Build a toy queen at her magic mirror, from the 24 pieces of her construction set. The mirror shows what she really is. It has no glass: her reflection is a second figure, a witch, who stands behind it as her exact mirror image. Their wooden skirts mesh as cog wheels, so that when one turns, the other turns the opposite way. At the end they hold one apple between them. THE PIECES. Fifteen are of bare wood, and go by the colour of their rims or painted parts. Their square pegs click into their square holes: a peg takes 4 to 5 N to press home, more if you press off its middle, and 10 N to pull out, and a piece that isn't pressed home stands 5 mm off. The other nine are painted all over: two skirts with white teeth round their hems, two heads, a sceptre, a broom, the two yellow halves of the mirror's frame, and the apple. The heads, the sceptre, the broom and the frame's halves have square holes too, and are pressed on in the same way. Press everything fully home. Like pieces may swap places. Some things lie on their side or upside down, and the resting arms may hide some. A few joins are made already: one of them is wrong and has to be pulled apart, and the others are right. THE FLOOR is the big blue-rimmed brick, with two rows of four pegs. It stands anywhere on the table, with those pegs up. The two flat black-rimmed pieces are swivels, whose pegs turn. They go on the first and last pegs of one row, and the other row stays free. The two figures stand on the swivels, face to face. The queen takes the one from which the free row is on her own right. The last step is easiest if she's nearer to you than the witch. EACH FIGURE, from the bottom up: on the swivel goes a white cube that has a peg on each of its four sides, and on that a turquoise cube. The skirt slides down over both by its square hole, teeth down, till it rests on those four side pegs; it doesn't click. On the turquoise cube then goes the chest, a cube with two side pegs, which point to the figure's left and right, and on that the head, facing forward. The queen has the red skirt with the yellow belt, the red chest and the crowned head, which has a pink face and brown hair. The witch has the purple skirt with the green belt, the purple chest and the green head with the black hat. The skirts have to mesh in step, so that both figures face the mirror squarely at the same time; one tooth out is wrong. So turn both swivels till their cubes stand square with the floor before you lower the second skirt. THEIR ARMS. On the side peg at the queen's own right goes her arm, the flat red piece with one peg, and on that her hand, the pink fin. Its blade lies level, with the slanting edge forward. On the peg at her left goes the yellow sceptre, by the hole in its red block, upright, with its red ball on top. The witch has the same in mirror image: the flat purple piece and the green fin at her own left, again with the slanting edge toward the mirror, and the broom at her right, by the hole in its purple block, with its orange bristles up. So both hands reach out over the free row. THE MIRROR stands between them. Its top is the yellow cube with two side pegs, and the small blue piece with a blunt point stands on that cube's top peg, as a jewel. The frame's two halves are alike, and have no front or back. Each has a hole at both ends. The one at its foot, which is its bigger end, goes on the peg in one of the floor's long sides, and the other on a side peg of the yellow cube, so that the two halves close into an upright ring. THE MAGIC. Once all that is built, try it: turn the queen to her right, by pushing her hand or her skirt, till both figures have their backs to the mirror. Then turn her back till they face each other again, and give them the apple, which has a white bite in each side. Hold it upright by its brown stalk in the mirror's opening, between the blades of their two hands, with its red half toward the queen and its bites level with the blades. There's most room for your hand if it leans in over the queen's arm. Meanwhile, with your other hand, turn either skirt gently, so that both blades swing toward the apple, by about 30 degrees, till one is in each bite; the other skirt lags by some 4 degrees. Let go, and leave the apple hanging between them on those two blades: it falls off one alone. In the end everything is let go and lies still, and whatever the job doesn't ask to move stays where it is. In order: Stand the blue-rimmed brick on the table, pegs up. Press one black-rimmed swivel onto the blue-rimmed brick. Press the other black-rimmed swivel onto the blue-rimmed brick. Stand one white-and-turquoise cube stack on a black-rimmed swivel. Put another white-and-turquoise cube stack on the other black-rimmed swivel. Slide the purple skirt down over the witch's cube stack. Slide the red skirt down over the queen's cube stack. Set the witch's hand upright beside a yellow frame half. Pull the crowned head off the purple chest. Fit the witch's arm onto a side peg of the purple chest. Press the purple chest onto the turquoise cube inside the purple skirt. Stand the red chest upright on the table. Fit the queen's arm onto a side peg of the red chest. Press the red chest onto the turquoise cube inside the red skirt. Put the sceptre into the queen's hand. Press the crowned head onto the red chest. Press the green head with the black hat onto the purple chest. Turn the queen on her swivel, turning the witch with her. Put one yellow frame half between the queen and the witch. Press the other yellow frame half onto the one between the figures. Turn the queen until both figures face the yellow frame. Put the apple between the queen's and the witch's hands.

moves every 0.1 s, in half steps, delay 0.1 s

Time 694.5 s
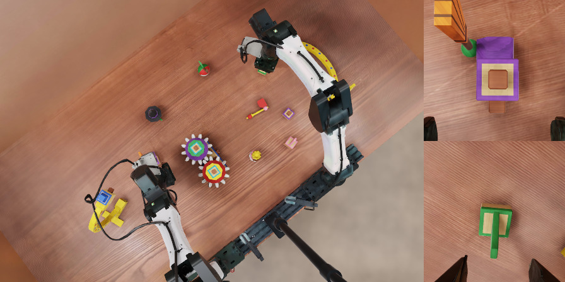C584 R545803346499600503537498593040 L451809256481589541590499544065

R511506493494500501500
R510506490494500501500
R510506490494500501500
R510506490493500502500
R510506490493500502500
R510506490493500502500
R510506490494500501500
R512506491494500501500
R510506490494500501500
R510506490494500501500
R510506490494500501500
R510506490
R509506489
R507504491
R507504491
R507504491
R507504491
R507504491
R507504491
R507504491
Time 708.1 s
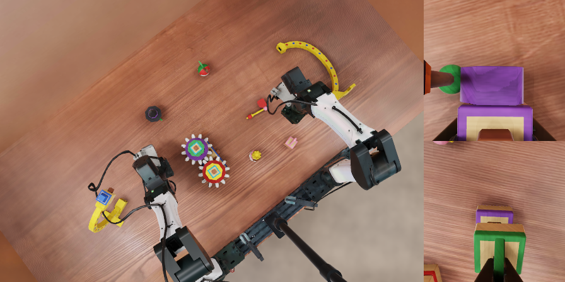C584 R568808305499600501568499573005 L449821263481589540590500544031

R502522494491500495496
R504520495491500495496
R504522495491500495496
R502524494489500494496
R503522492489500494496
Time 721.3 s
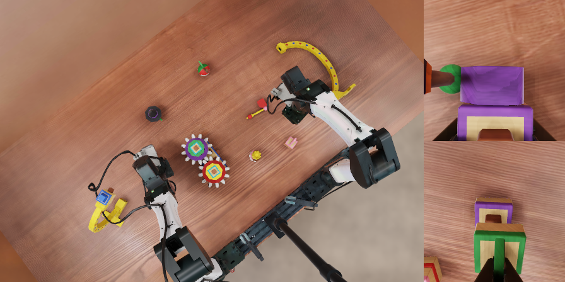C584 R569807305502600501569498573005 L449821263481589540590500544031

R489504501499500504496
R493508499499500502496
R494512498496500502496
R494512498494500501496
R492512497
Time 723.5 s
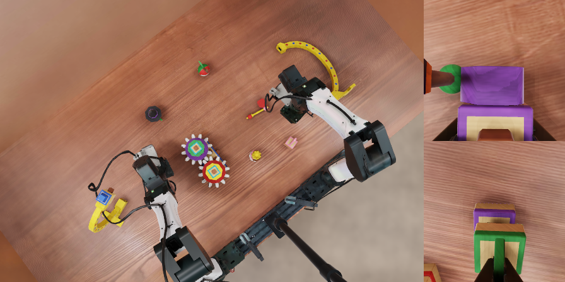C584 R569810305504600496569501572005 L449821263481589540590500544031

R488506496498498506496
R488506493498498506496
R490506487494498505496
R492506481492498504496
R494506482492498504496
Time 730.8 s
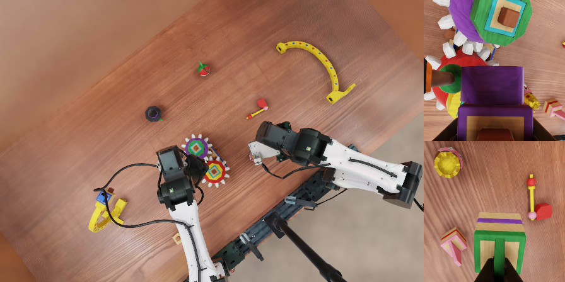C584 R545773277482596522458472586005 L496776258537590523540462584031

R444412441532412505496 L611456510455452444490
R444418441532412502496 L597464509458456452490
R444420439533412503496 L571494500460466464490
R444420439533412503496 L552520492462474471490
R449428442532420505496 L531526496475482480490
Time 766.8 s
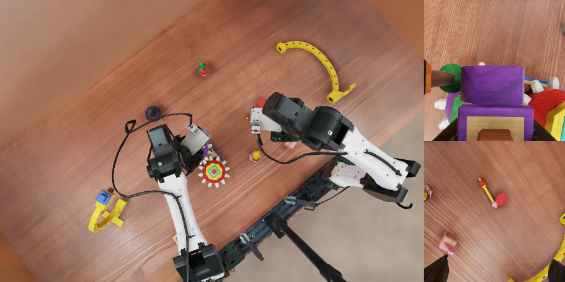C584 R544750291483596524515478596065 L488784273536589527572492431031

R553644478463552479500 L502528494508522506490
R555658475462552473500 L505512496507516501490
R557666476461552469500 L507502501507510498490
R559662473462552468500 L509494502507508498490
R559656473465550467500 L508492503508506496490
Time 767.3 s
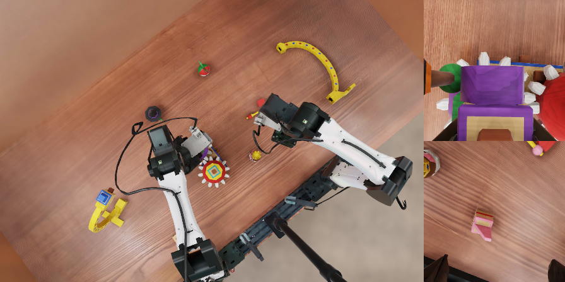C584 R557780287505600505543493590065 L487788272534591525567495426031

R553640471468544470500 L508492503508506496490
R549622470471538475500 L509492505508506496490
R535588474481526482500 L509492502508506496490
R526564477484518488500 L509492502508506496490
R514538485489512491500 L510492500506506495490
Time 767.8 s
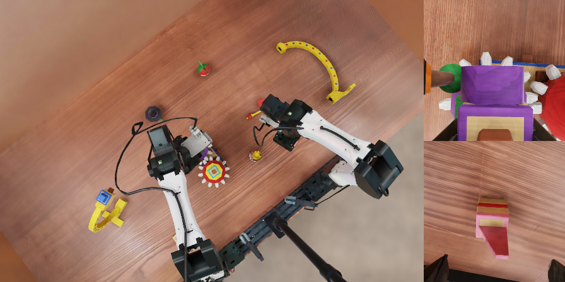C584 R566801282517598490559498581065 L487788272534591526567496426031

R509526489491508493500 L510492500506506495490
R505518491492506494500 L510492500506506495490
R503516492494506495500 L510492500506506495490
R503516492492504494500 L510492500506506495490
R503516492492504494500 L510492500506506495490
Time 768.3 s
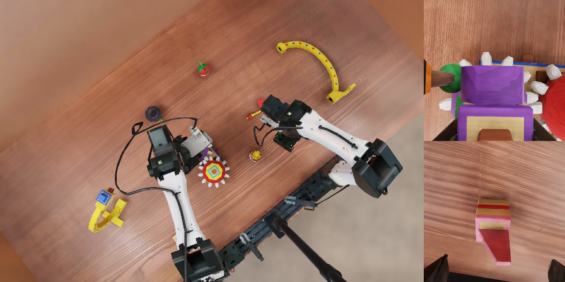C584 R566802282517598489561498579065 L487788272534591526567496426031

R503516492492504494500 L512492501506504495490
R503516492492504494500 L510490503506504495490
R503516492492504494500 L509488502505502496490
R503516492494504495500 L508488503
R503512492495504496500 L506488502
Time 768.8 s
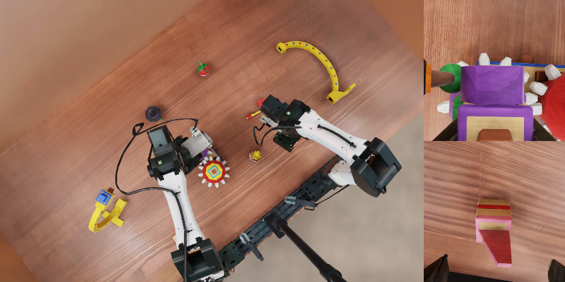C584 R566803282519597488561498579065 L487788272535590526566496425031

R504506495 L506488502
R504506495 L506488502
R504506495 L506488502
R504506495 L506488502
R504506495 L506488502
R504506495 L504490501
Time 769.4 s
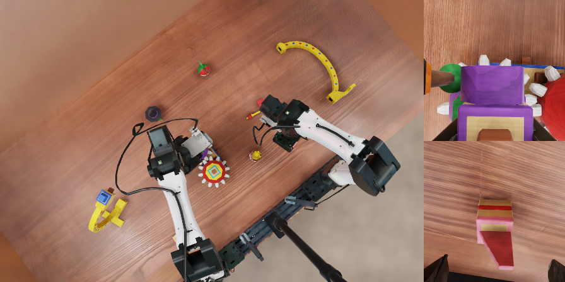C584 R566803282519597487562498579065 L488788272536590526565496425031

R502506497 L503490500
R501504498 L503490500
L503490500
L502490501
L502488501
L502488501
L502488501
L502488501
L502488501
L502488501
L502488501
L502490501
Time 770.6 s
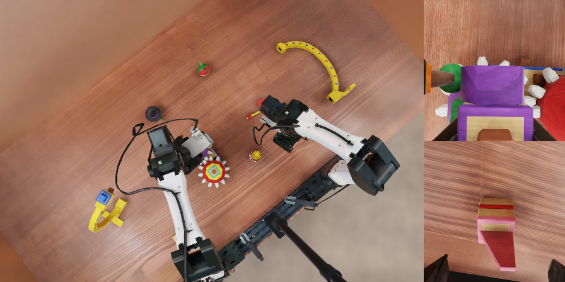C584 R566804281520597486562499578065 L488788272536589526565496424031

L502492501
L502496501
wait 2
L498500503500502503490
L494502508502504507490
L494504508501502506490
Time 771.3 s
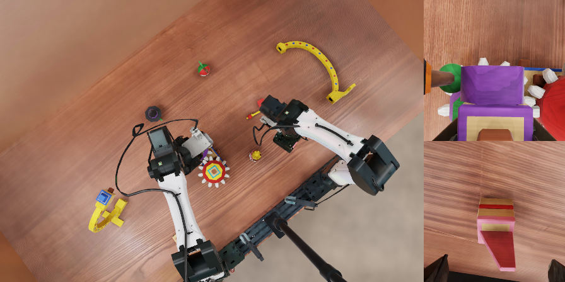C584 R566804281520597486562499578065 L488787272536589527565497424031

L492506507
L494510505
L494514505496502505490
L493518502495502504490
L493522502493500502490
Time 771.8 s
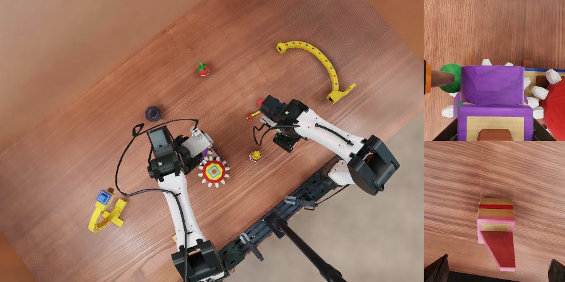C584 R566804281520597486562499578065 L488787273535589528565498424031

L494526501493500502490
L494530501492500501490
L494534501489500501490
L496538502489500501490
L496540502487500500490
L494540501487500500490
L494540501489500501490
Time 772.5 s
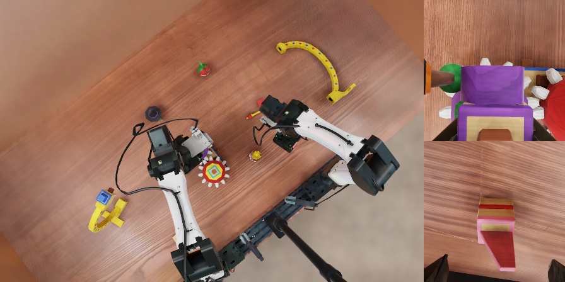C584 R566804281520597486562499578065 L488789273536589526565496424031

L494538501489500501490
L496538499489500501490
L496540499487500500490
L496542499487500500490
L494542498487500500490
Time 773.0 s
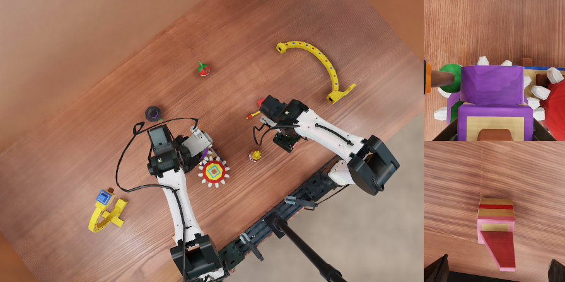C584 R566804281520597486562499578065 L488791273537590525565495424031

L500500500500500500490
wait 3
L498474509506500502490
L494444518513498503490
L496436515514496501490
L500432510516494499490
L501468496507494501490
L500504487497496500490
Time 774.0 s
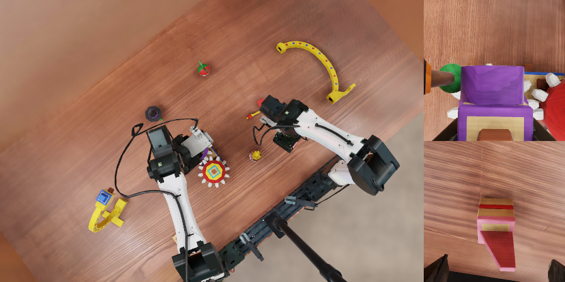C584 R566804281520597486562499578065 L488783274536588532565501424031

L498518486493498499490
L497522490493498499490
L495526496493498499490
L494534498488498499490
L494532498491498498490
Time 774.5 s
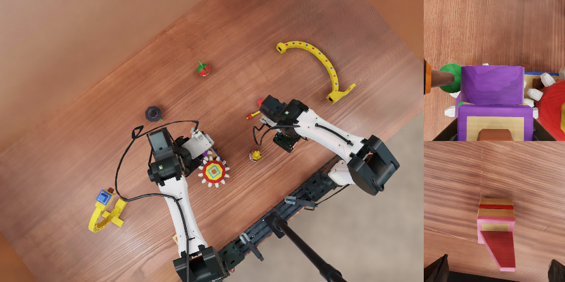C584 R566804281520597486562499578065 L488783272536588531565500424031

L494532498491498498490
L494530498491498498490
L494530498491498498490
L494530498491498498490
L494530498491498498490
L494530498491498498490
L494530498491498498490
L494526498491498498490
L497516498494498501490
L497506498
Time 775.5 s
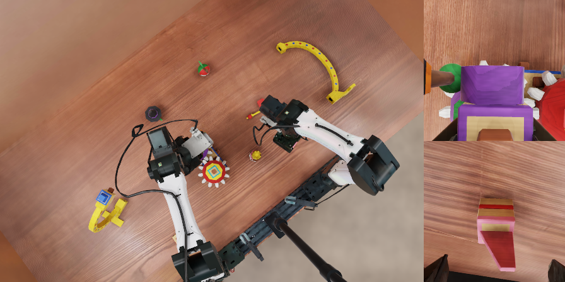C584 R566804281520597486562499578065 L488787272537589528565497424031

L497504498
hold
hold
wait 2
L492502501499500507490
L486502505501500511490
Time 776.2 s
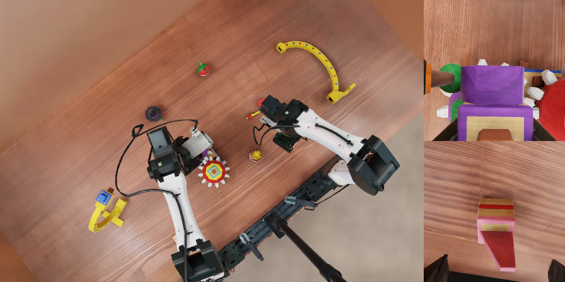C584 R566804281520597486562499578065 L488787272536589528565497425031

L488502506501500508490
L493504502
L497506500498502503490
L499510502
L499514502496502502490
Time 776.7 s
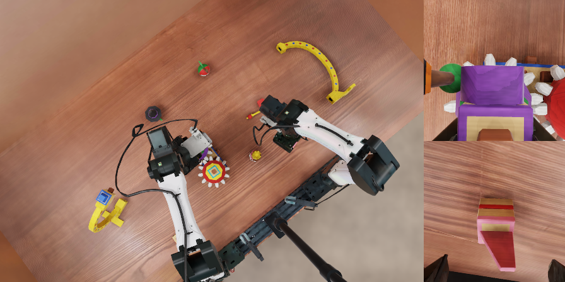C584 R566804281520597486562499578065 L486788273533590528566499425031

L500514500496502499490
L500514500
L500514500496502499490
L500514500
L500516500496502499490
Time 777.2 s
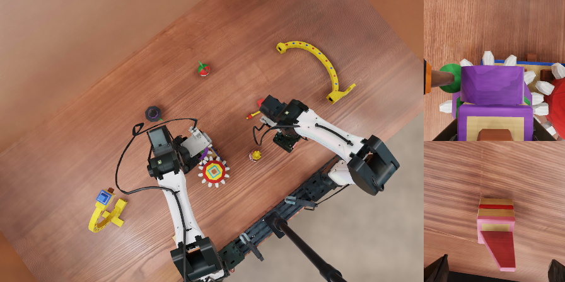C584 R566804281520597486562499578065 L486791273534590526566497425031

L500516500
L501518498494502498490
L501518498494502498490
L501516498494502498490
L500500500500500500490
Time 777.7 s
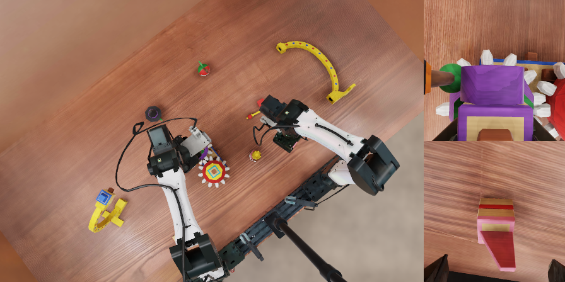C584 R566804281520597486562499578065 L486792273535591525566495425031

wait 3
L500506497
L499512494502500501490
L499516492
L499518489500500503490
L498518483
L498524480492500504490
L498528480489500501490
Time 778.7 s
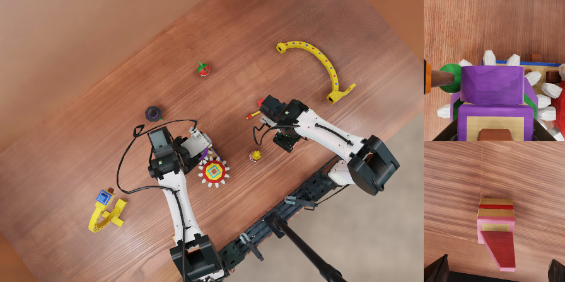C584 R566804281520597486562499578065 L486793273534590528566498425031

L496532479488500503490
L496538476488500503490
L495542474485498503490
L495548471484498505490
L493552469482498506490
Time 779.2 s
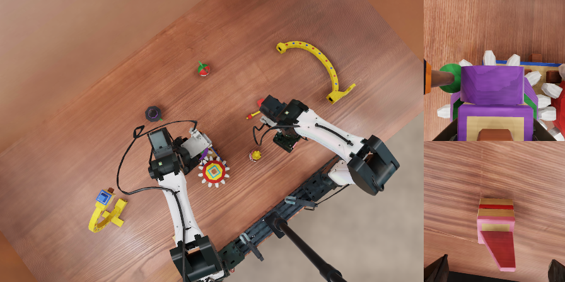C584 R566804281520597486562499578065 L486793273534590529566499425031

L493554469481498505490
L495558468477498507490
L493564464474498508490
L492568461471498508490
L492572458468498505490
L490576457468498505490
L489580456467498507490
L488582453467498507490
L500500500500500500490
hold
L500504497
L499506494
L499506494497500500514
L499506494497500500513
L499506494497500500511
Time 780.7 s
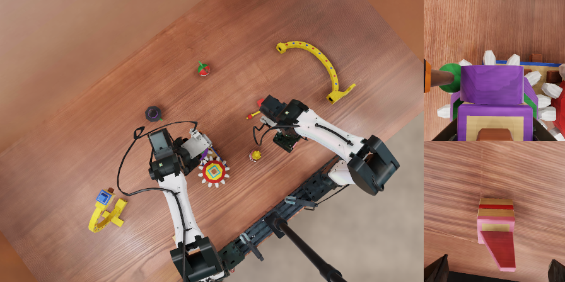C584 R566804281520597486562499578065 L486794272534590529566499425043

L498504496
L498504496
L498504496
L489470504505500504500
L481436511512500507500
L472414506514500508500
L468398503517500511500
L461392485514500511500
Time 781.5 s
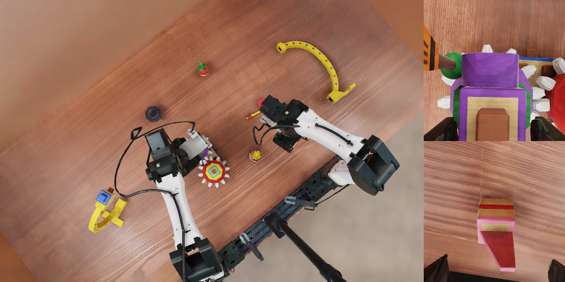C584 R566804281520597486562499578065 L484789271534590528567498426043

L459392471510502513500
L467426441495502519500
L475462418483502522500
L483500391469502534500
L484528374461502543500
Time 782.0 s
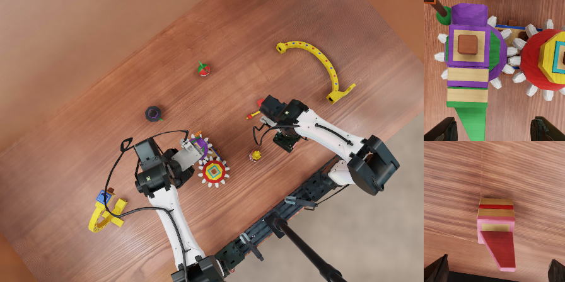C584 R566804281520597486562499578065 L480779257527594518568494427043

L486548358454502553500
L485554354451504556500
L486556352452504562522
L482556354456506567522
L477554360462508569511
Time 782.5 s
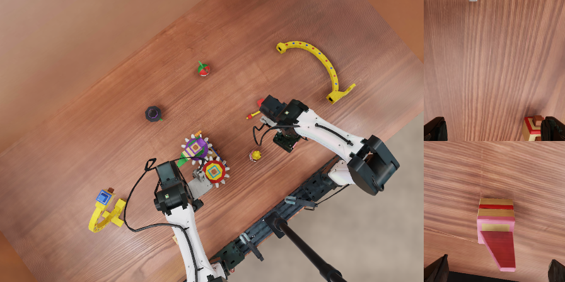C584 R566804281520597486562499578065 L481793225498599484567489427064

L471550368466508570500
L465542389475508564500
L462534409481508556500
L463520443491506544500
L467512467495504532500
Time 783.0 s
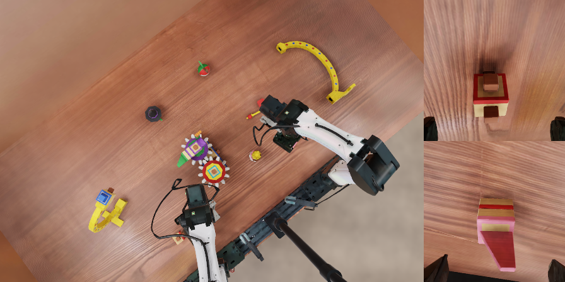C584 R566804281520597486562499578065 L479805201466588466564495423065

L476500489501502521500
L484494498502502514500
L488492503501502511500
L490494503501502508500
L492494504499502507500
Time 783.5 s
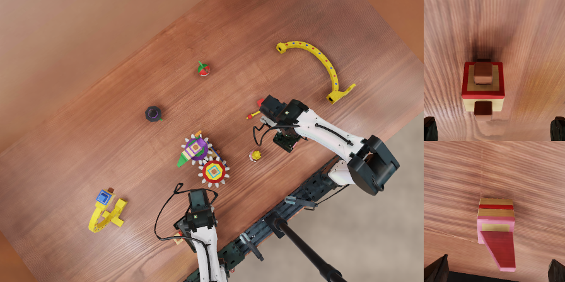C584 R566804281520597486562499578065 L477806200461585465564498423065

L493494502499502507500
L492494504501502506500
L494494505502502507500
L494494505502502507500
L494494505502502507500
L492494504502502507500
L492494504501502506500
L495494504501502506500
L495496504
L495496504
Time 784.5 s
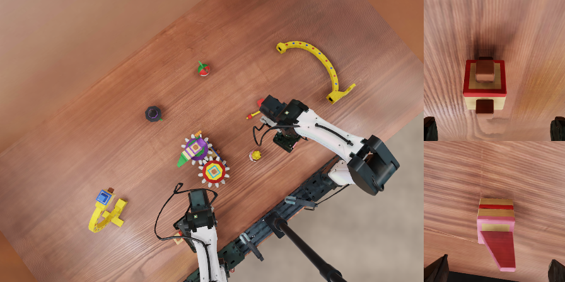C584 R566804281520597486562499578065 L476806200459585465564499423065

L495496504
L495496504
L495496504
L496496502
L495496504
L495496504
L496496502
L496496502
L496496502
L495496504
L495496504
L498496503
L498496503
L498496503
L498496503
L496496505
L489514494500502503500
L483532486498502503500
L476546476496504502500
L468552473493506502500
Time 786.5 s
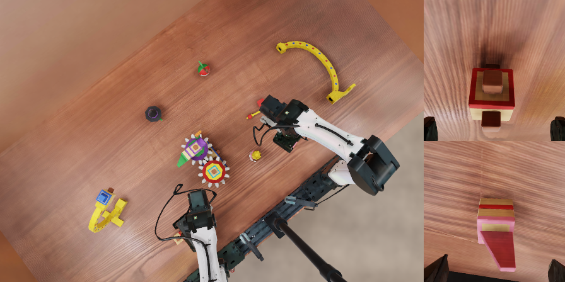C584 R566804281520597486562499578065 L474810199458585468565503424065

L470544474492508501500
L475536473490508500500
L485518481490508500500
L493506487491506498500
L494498495494504501500
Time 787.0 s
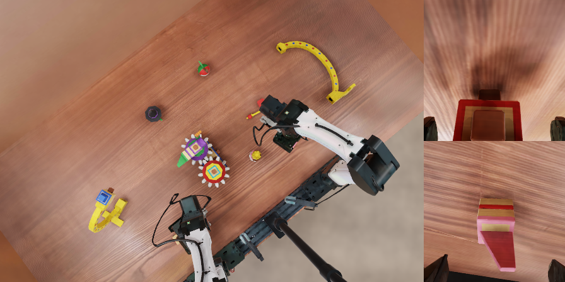C584 R566804281520597486562499578065 L471817196458584467563502423065

L493498499
L493498499
L493498499
L494496501
L494496501
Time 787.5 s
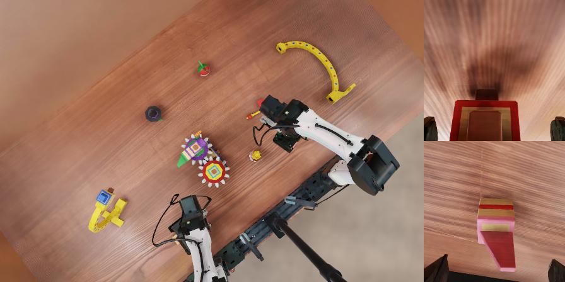C584 R566804281520597486562499578065 L470818196457584467563501422065

L494496501
L493496502
L493496502
L493496502
L494496501
L493496502
L493498502
L495498504
L496498502
L496496502
L496496502
L495496504
L495498504
L495498504
L496496502
L496496502
L495496504
L495498504
L495498504
L496496502
L496496502
L496496502500502500460
L495498504502502501460
L495498504502502501460
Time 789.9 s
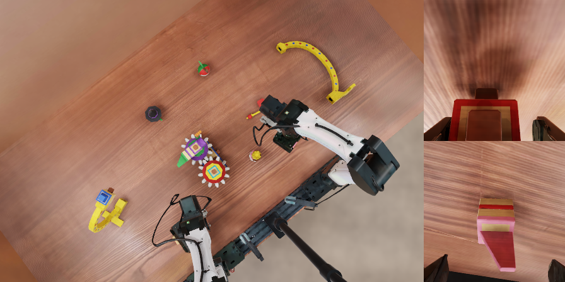C584 R566804281520597486562499578065 L470818195457584466562500422032

L496496502502500501469
L497496500500500500470
L496496502500500500470
L496498502
L496498505
L498496503
L498496503
L496496505
L496496505
L496498505
L496498505
L498496503
L498496503
L496496505
L496496505
L496496505
L496498505
L496496505
L496496505
L496496505
L496498505
L496498505
L498496503
L498496503
L496496505
L496498505
L496498505
L498496503
L493480509503500502490
L489466517509500505490
L488454521512494497490
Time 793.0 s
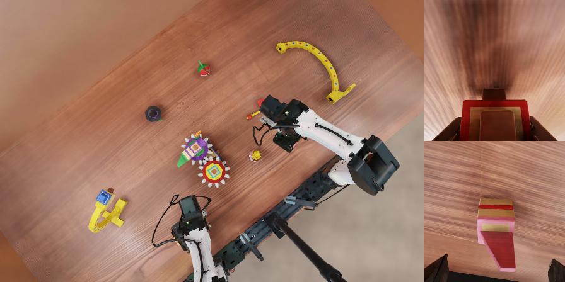C584 R566804281520597486562499578065 L470817195458584466562500422032

L485450529517488491490
L489462534525480474490
L496472538532474462490
L501488544542468449490
L505498552550466442490
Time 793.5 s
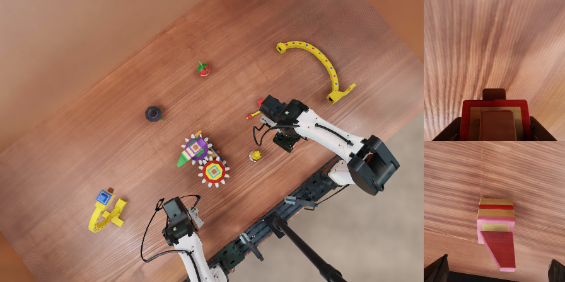C584 R566804281520597486562499578065 L467810197475592471576500435031

L506502558560466443490
L508502565567468443490
L516504563575468446490
L526508564579468447490
L524502567584468454490
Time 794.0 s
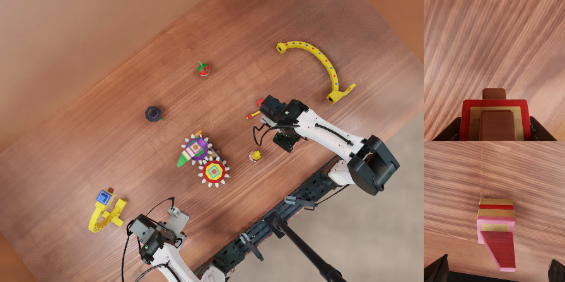C584 R566804281520597486562499578065 L466813203510599504591493460031

L523500568586468458490
L514490574591468467490
L509484576595468475490
L510480569593472481490
L512478563589474483490
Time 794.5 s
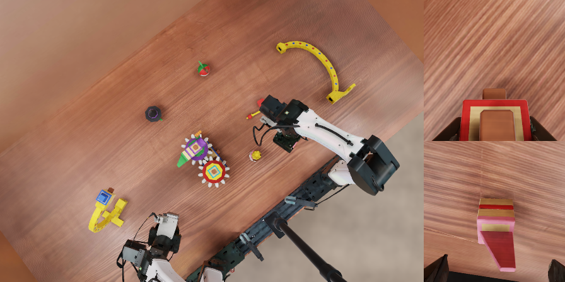C584 R566804281520597486562499578065 L465817213515582555598495481031

L514484551575482485490
L516488541562486485490
L517494531544492486490
L517500521531496486490
L512498514521498489490
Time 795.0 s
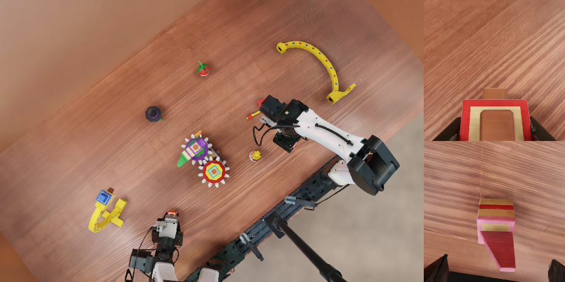C584 R566804281520597486562499578065 L466820219510561579599498489031

L510496510516498492490
L508496506511498493490
L509496505508500493490
L506496505506500495490
L502494504505500496490
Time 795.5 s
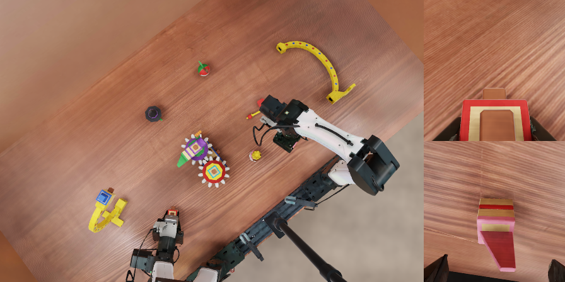C584 R566804281520597486562499578065 L466820220510557582599497490031

L502494504505500496490
L502494504505500496490
L502494504505500496490
L502494504505500496490
L502494504505500496490
L502494504505500496490
L502494504505500496490
L500494503
L499494504
L498494503
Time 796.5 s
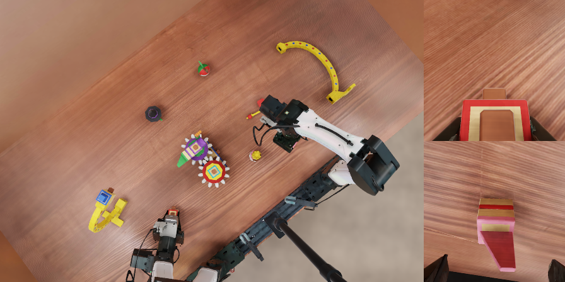C584 R566804281520597486562499578065 L466820220511556582599496490031

L498494503
L498494503
L498494503
L498494503
L498494503
L498494503
L496496502
L497496500
L497498500
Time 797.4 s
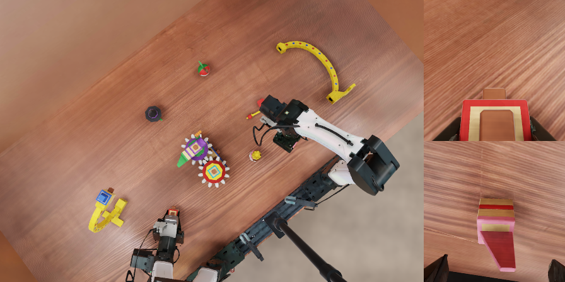C584 R566804281520597486562499578065 L466820220511555583599496490031

L494498501
L494498501
L496498502
L494498501
L497498500
L497498500
R500494503505510504500 L497498500502500501514
R501486506511520506500 L497498500502500501513
R505484506514540505500 L478486493501500508511
R511482506516556505500 L457476484499500514500
R515486504518572504500 L452468468497502520500
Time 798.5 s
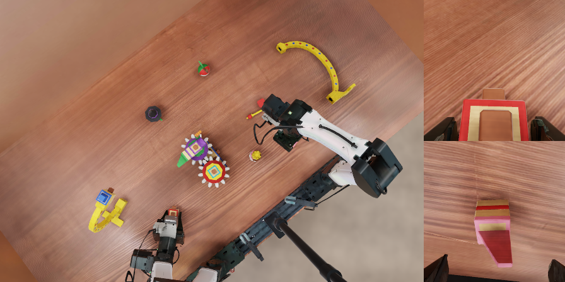C584 R567802283516598489573496568065 L466819219512555583599491491043

R516486502518582504500 L459462455494504524500
R513484500518590504500 L474458455480510522500
R510484497518594504500 L481458460466516524500
R505484491516596505474 L482456474445516528500
R503484487515596507474 L488460483431510527500
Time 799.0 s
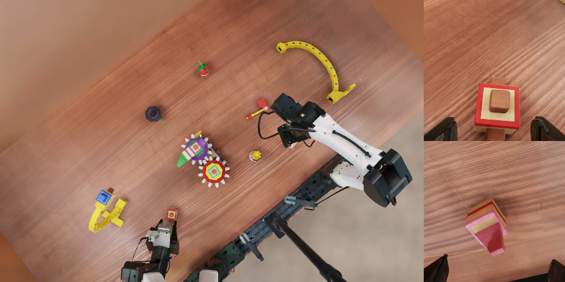C584 R568799283510599495597492523052 L463809212513564576599494489043

R504482485514596508488 L495474494432498523500
R502484484511598509500 L493488492438482521500
R501488486508596509500 L501514486453478509522
R501492486507592511500 L509530482463478502522
R501500486505578509500 L508534481476484499511
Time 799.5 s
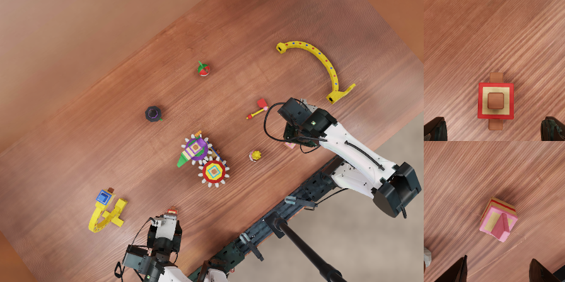C584 R568796282502600500594498465040 L464805214505585553599501489064

R499506489504566508500 L506524482483490499500
R497512490501546506500 L497514488488494503500
R499516492500532503500 L496510492490498503500
R501510493500518503500 L498510493492498504500
R502506491502510501500 L498508493492500504500
